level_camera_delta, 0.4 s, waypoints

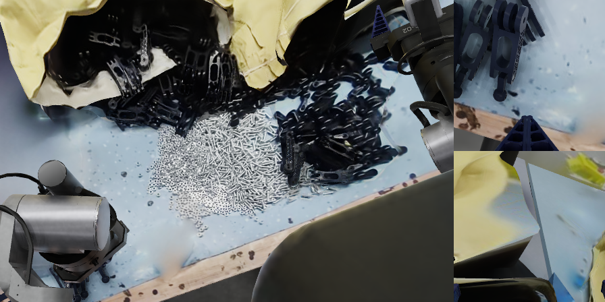R 293 724 497, -13 29 95, 87 -42 24, 103. L -207 926 108, -1 100 -1, 74 1 67, 2. Camera 998, 0 95 31, 100 0 0

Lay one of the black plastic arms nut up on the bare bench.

R388480487533459490500 L500500500500500500501
